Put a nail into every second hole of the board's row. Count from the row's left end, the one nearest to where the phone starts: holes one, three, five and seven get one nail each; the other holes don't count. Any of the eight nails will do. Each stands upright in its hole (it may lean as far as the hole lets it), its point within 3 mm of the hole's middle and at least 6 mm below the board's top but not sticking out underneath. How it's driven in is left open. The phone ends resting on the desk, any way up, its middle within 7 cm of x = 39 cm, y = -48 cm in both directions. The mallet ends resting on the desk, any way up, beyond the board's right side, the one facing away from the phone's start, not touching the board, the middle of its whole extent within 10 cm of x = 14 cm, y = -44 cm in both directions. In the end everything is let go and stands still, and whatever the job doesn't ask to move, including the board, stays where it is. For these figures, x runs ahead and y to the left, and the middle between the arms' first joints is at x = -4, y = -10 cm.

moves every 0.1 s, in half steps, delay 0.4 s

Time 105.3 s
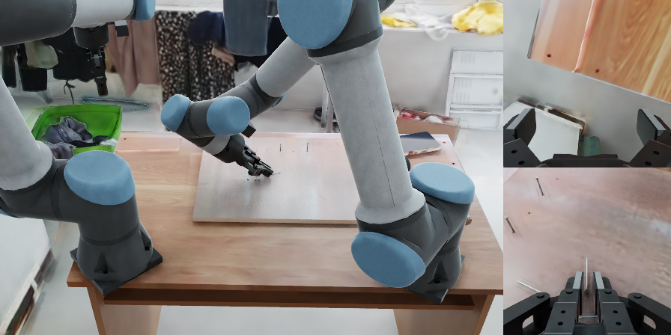C537 R510702517567571523533500406010 L411660543501600500528500404084

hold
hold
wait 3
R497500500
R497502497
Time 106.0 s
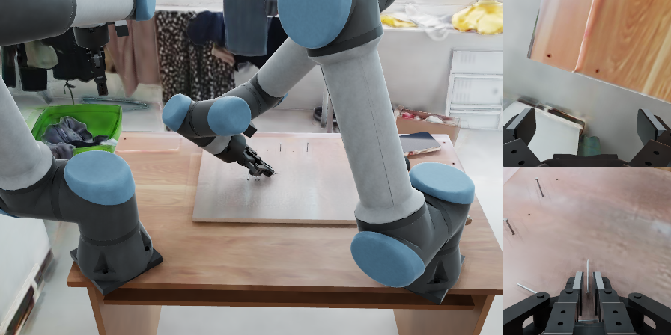C537 R510703517567571523533500406010 L411660543501600500528500404084

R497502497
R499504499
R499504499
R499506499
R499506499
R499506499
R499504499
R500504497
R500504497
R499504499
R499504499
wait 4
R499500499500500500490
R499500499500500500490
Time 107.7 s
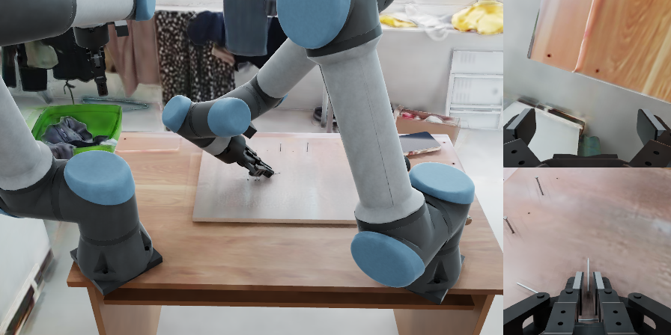C537 R510703517567571523533500406010 L411660543501600500528500404084

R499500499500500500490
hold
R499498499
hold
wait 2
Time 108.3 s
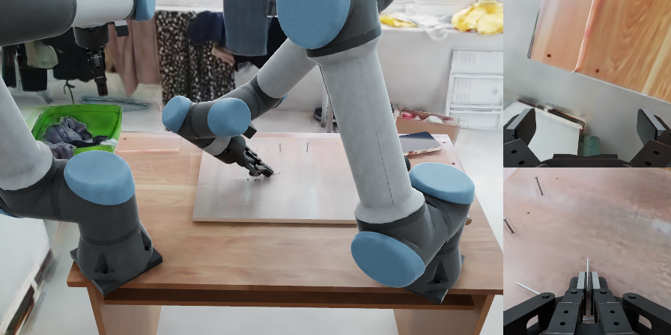C537 R510703517567571524533500406004 L411660543501600500528500404084

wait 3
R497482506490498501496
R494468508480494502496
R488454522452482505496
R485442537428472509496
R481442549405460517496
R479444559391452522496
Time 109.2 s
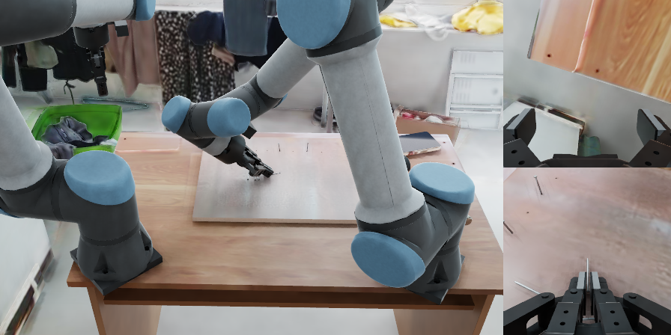C537 R510703517567571523533499406004 L411660543501600500528500404084

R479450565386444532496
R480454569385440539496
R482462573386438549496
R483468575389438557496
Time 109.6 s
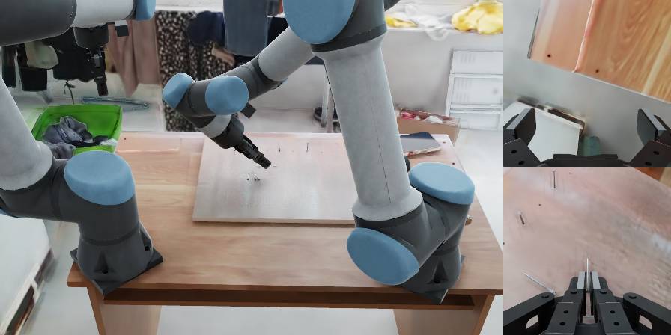C537 R508698520563577509543475413004 L411660543501600500528500404084

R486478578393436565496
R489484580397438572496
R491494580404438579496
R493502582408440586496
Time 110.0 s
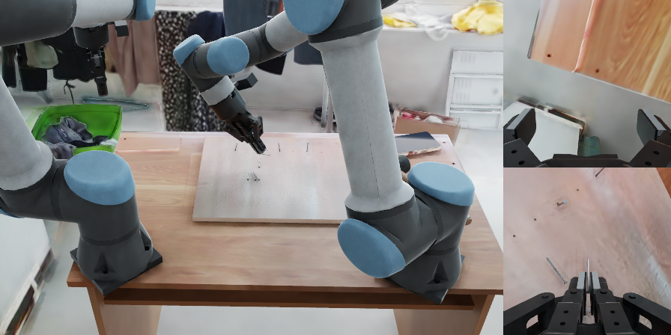C537 R505693527552584484566448446004 L411660543501600500528500404084

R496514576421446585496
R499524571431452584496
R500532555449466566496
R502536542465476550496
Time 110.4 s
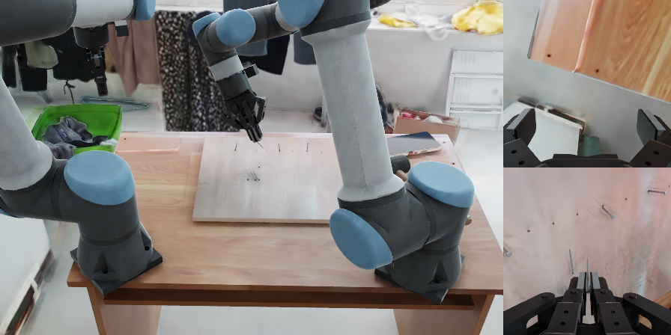C537 R503691536537583458589455489004 L411660543501600500528500404084

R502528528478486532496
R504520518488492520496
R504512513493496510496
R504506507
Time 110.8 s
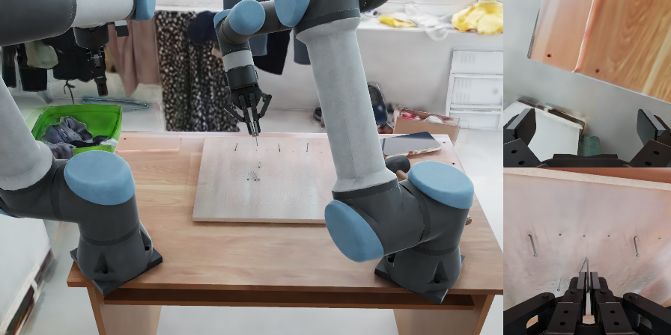C537 R503693544520576439598488518004 L411660543501600500528500404084

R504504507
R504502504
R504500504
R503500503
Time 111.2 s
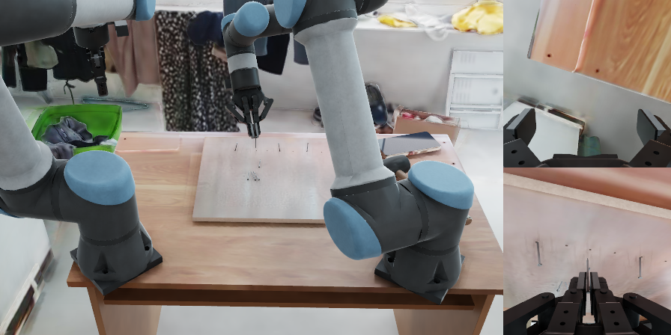C537 R503695546516574435597499523004 L411660543501600500528500404084

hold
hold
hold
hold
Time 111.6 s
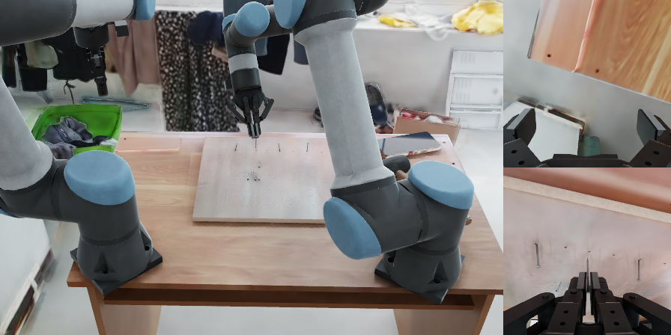C537 R503696546515573434597500523004 L411660543501600500528500404084

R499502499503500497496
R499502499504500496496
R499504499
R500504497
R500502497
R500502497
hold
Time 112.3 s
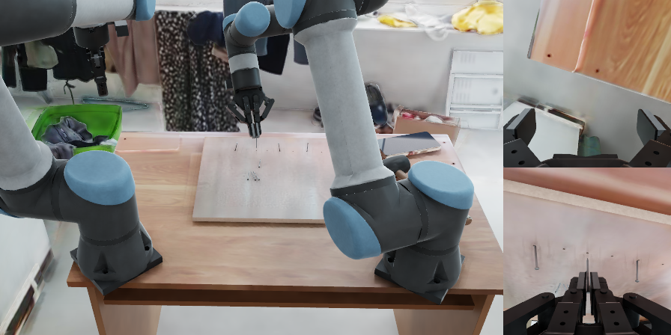C537 R503696547515574434597500522004 L411660543501600500528500404084

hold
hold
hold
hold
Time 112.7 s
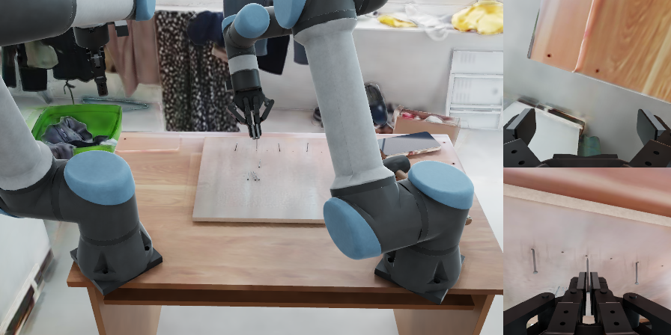C537 R503697547516574435597498522004 L411660543501600500528500404084

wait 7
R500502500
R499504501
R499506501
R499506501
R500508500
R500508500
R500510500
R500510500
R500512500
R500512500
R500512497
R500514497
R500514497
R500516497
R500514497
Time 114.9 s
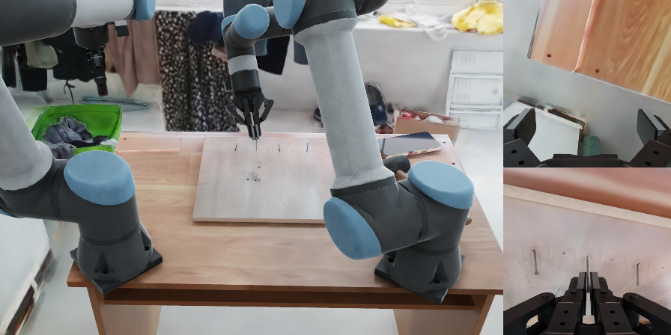C537 R503697547516575436597498523004 L411660543501600500528500404084

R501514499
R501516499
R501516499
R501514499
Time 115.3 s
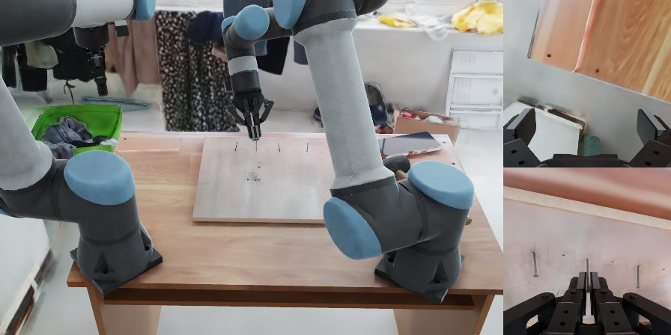C537 R503698547516575436597498523004 L411660543501600500528500404084

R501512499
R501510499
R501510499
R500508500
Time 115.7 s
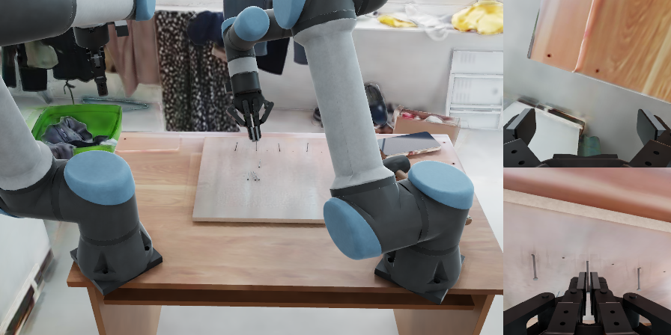C537 R503699547516575436597498523004 L411660543501600500528500404084

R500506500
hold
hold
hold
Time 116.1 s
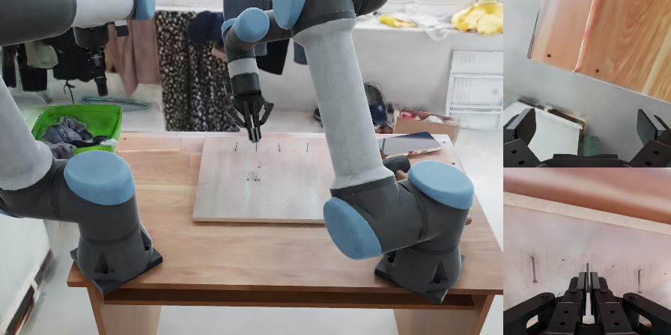C537 R503700547516575436597498523004 L411660543501600500528500404084

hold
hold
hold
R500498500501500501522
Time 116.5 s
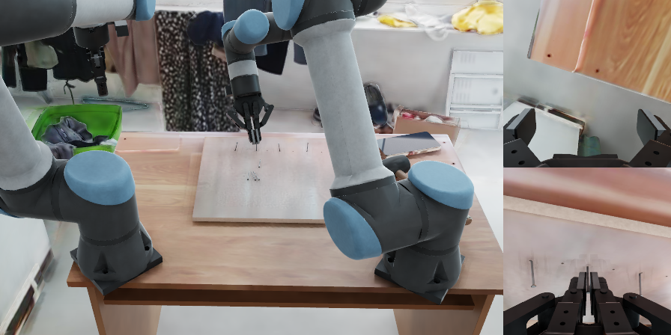C537 R503701546517574435597498523004 L411660543501600500528500404084

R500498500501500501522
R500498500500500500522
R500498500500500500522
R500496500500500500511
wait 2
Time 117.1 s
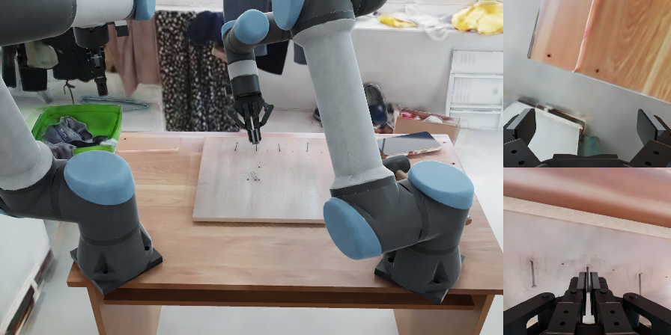C537 R503701547516574435597498523009 L411660543501600500528500404084

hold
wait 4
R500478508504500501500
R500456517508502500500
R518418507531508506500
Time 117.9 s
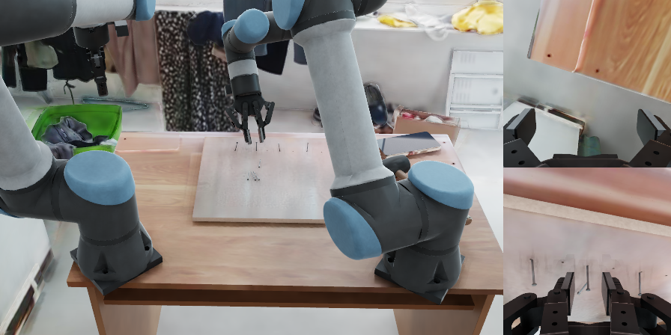C537 R503700547516574435597498523025 L411660543501600500528500404084

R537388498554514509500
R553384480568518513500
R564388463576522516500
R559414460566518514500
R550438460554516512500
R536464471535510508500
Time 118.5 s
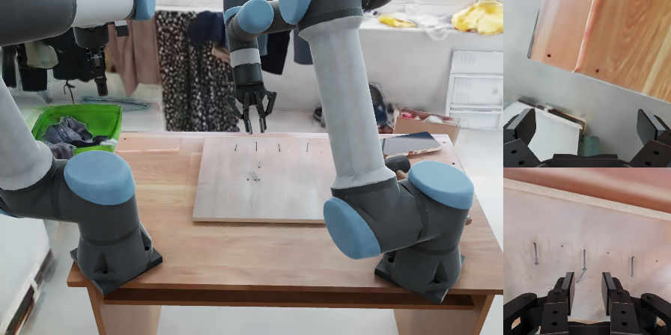C537 R504692548513581443598498520025 L411660543501600500528500404084

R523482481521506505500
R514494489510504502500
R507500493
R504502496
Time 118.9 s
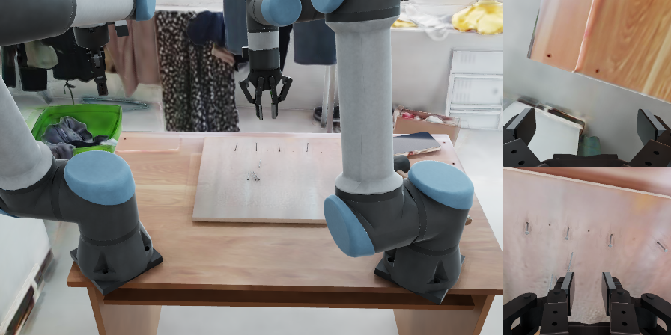C537 R511680544504595468599500512025 L411660543501600500528500404084

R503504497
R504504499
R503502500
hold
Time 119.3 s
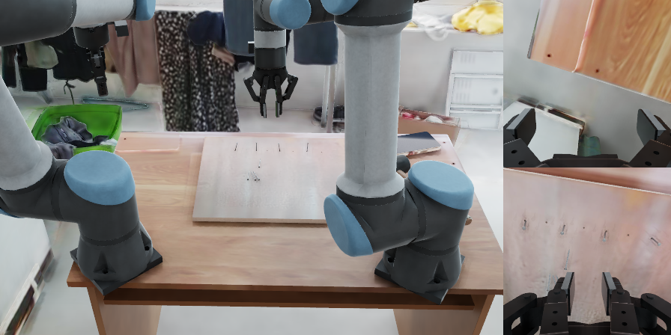C537 R513678542502596474599501510025 L411660543501600500528500404084

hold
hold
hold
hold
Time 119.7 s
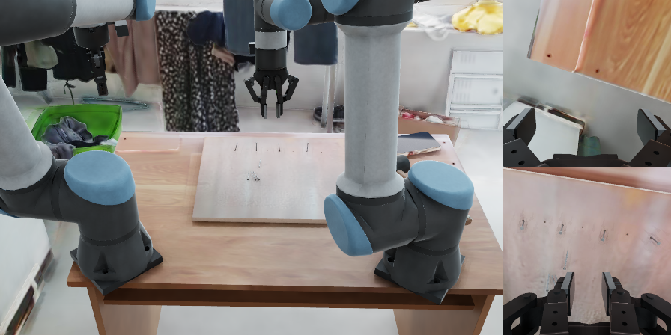C537 R513678542502597474600500510025 L411660543501600500528500404084

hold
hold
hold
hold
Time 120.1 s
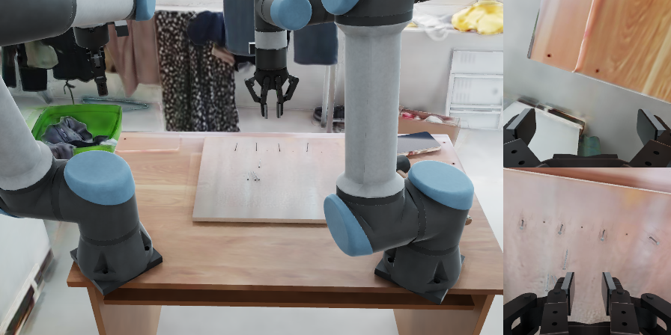C537 R513678542502596474600500510025 L411660543501600500528500404084

hold
hold
hold
hold
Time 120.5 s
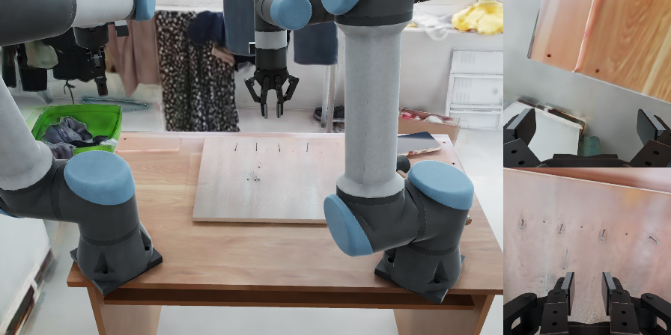C537 R513678542502596474600500510025 L411660543501600500528500404084

hold
hold
hold
hold
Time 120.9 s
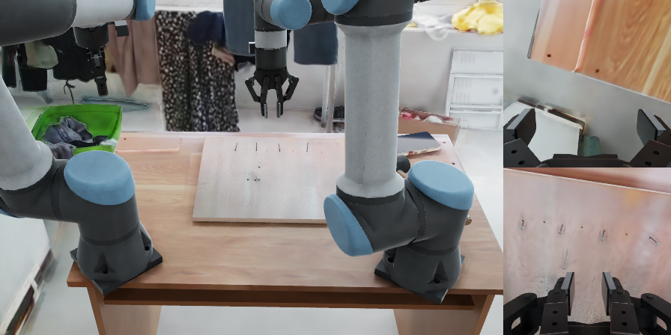C537 R513678542502596474600500510025 L411660543501600500528500404084

done
